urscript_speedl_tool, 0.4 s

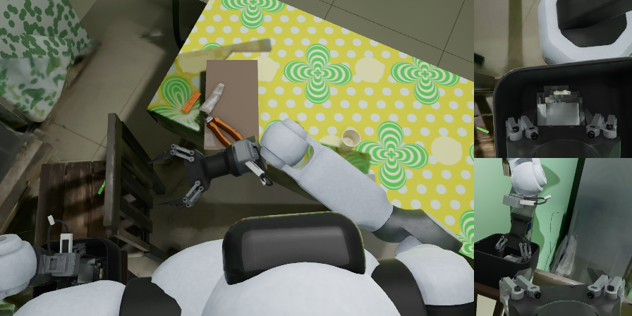R -178 861 235, -95 24 -20, -26 -23 94, 90. L -349 1030 60, 18 98 0, 1 0 -100, 76. Camera 1736, 0 95 32, 100 0 0

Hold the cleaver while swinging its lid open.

speedl(in_tool([0.000, 0.000, 0.000, 0.00, 0.00, 0.00]), a=5) # right
rq_move(0) # right
speedl(in_tool([-0.002, -0.001, 0.009, 0.00, 0.00, 0.00]), a=5) # left
rq_move(112) # left
